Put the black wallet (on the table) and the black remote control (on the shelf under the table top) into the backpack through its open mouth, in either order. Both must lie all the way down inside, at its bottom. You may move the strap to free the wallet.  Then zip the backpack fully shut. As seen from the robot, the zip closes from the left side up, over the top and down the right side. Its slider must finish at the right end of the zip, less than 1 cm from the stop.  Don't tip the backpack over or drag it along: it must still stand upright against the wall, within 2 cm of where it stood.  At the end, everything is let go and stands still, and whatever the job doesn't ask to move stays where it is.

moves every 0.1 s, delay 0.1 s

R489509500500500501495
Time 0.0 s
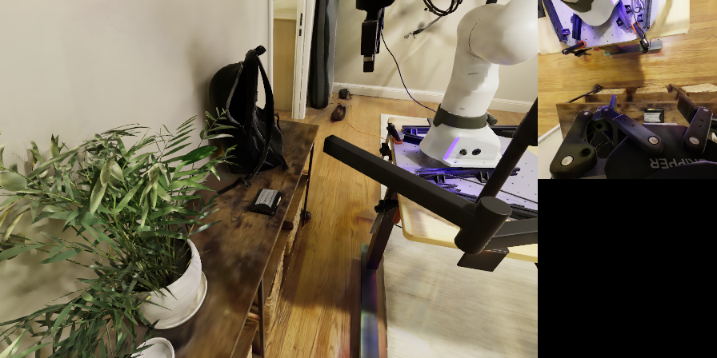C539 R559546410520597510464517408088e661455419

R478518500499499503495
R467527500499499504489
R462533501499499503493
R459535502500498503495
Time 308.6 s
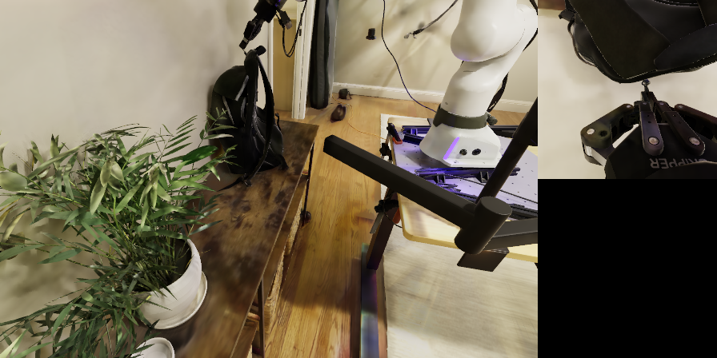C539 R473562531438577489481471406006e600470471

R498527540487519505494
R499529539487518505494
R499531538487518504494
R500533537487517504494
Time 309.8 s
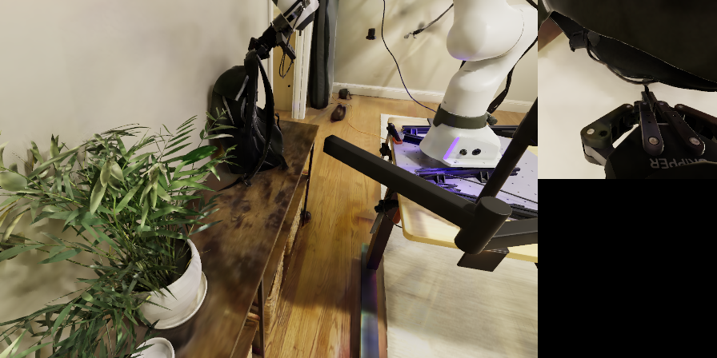C539 R474581552424564495451437439006e598486487

R498536518495508500494
R498533515497505500494
R497530512498503499494
R498527511
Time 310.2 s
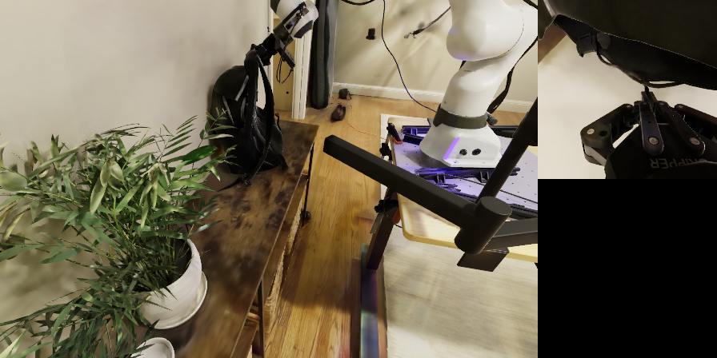C539 R474589557422563497449434446006e597491490

R498522508
R498521507
R498521506
R498522506
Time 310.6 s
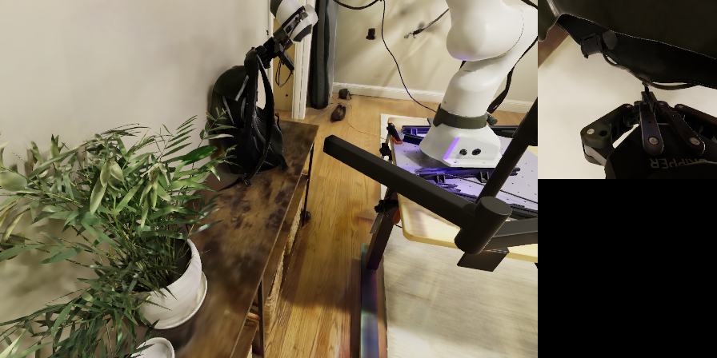C539 R474591558422563497448433447006e596494491

R498523506
R498522506
R498520505
R498517504
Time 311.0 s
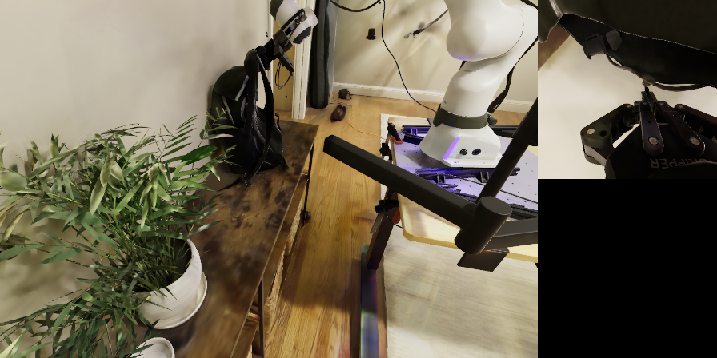C539 R474593559422562497448432448006e596496492

R498516503
R499515502
R499514502
R499511501
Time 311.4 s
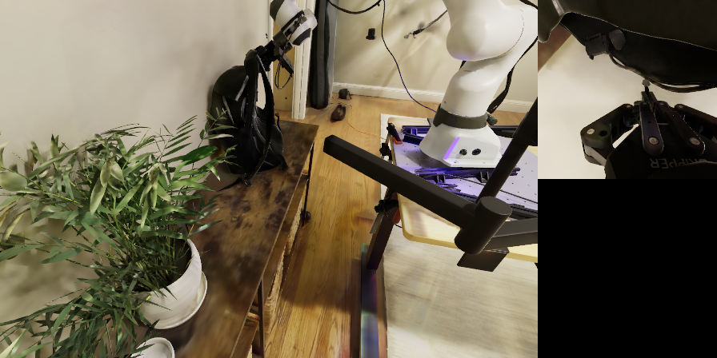C539 R473595560422563497448433447006e596497493

R499508500
R501507499
R501507499
R501507499
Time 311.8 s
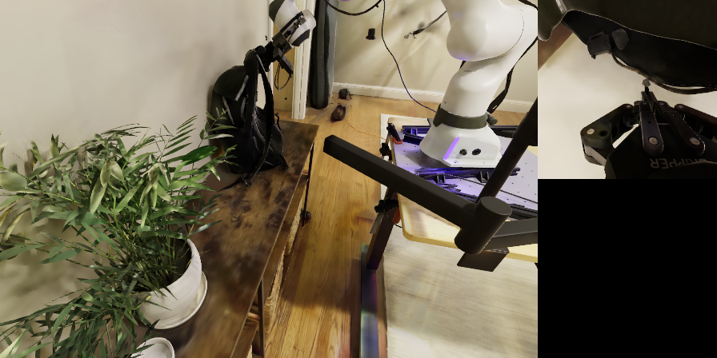C539 R473596560422563497448434446006e595498493

R501507499
R501507499
R501507499
R501507499
R501507499
R501507499
R501507499500501499516
R501507499500501499516
R501507499500501499515
R502502502500501500506
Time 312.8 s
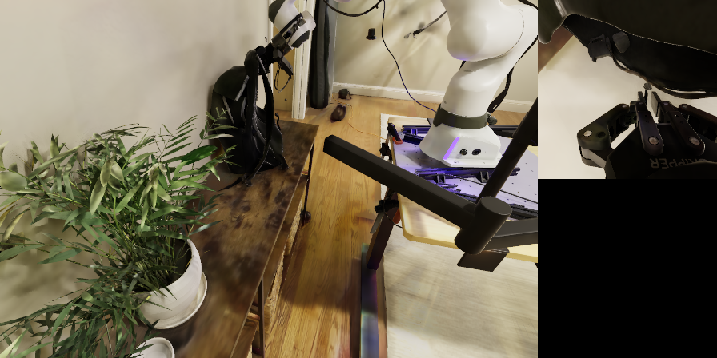C539 R473599558423564497447434447022e595499493

R502494505
R503491506
R503492505
R503493502
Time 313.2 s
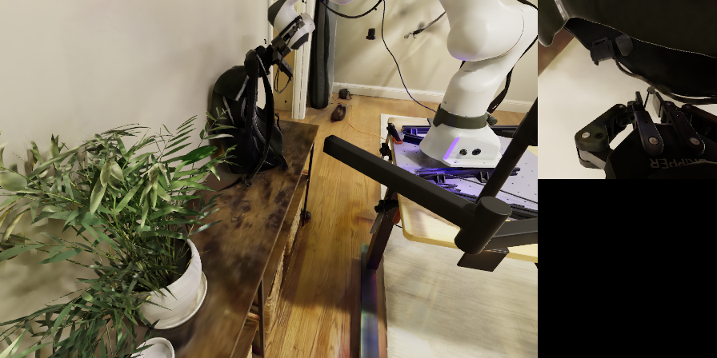C539 R473599560423564498447434447022e594500493

R502495500
R501496498
R501497496
R508491496499499500494
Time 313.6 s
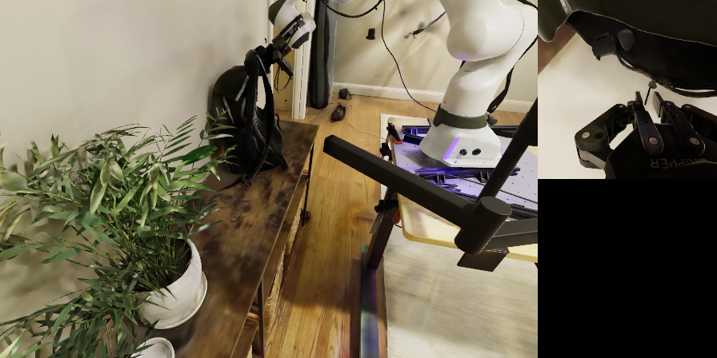C539 R473598561423563499447434447022e595499493

R515486496499499500494
R522479495499499500504
R526474494499499500506
R527469491
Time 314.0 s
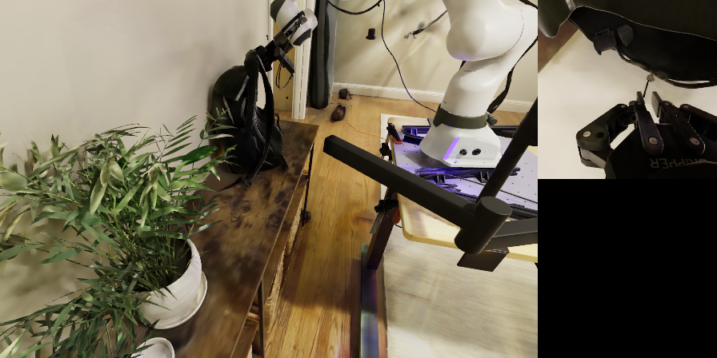C539 R476594562423563499447435446021e596496493

R527467490
R527463488
R528461488
R522472488
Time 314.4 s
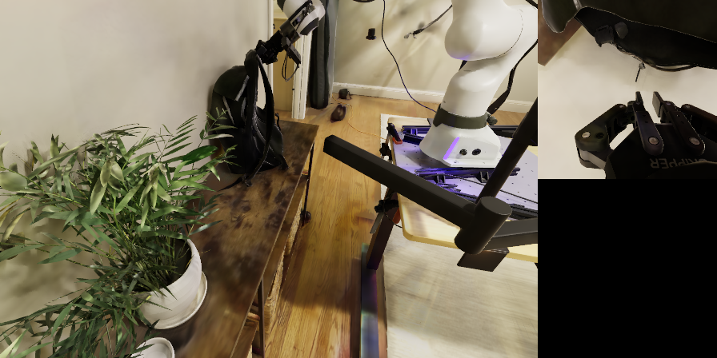C539 R482584563423563500447435446021e601488491

R516483488497499499500
R510494488496500499500
R506501488496500500500
R504503490496500500500
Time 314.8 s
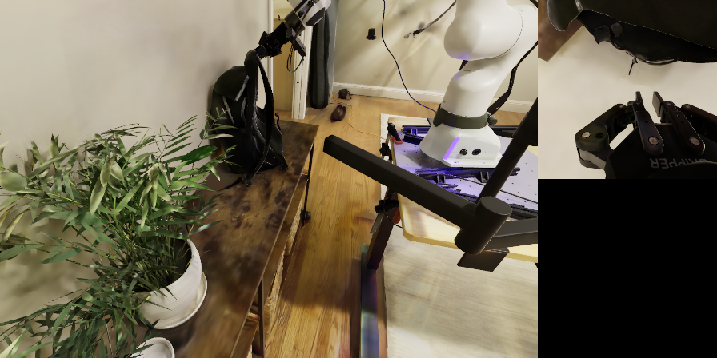C539 R486578562423564499447435445021e605482488

R503502492497500500500
R502499495
R501497497
R501497499
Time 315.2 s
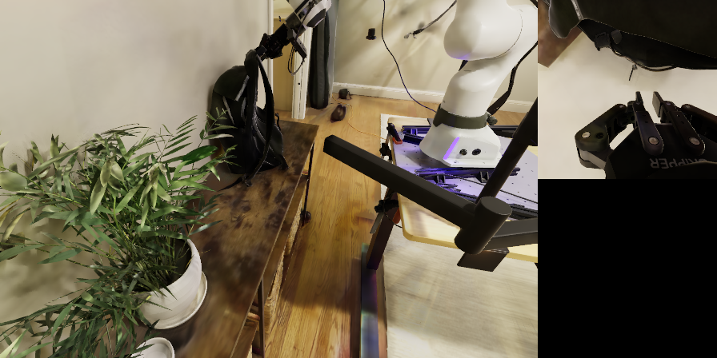C539 R487579560423564498447434446021e605482488

R501498499
hold
hold
hold
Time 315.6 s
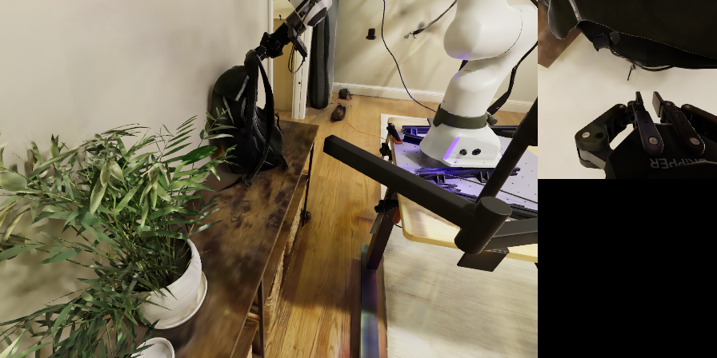C539 R487578560423564497447434446021e605481487

hold
hold
hold
hold
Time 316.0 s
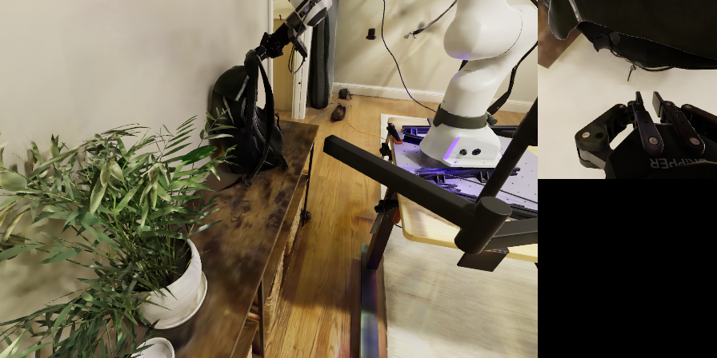C539 R487579560423564497447434446021e605481487

hold
hold
hold
hold
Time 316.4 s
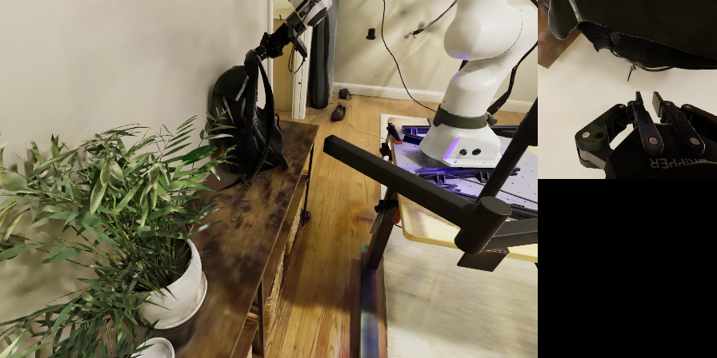C539 R487579560423564497447434446021e605481487

hold
hold
hold
hold
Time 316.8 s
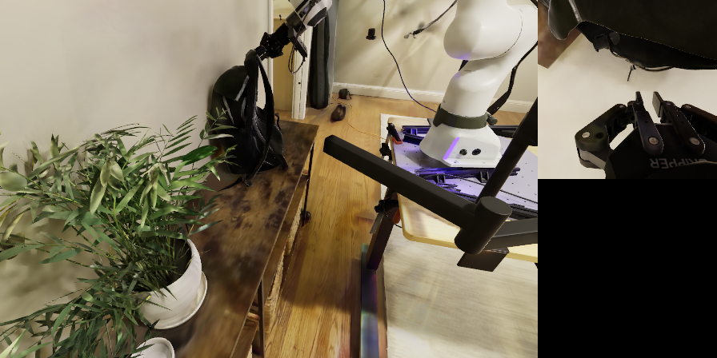C539 R487579560423564497447434446021e605481487

done
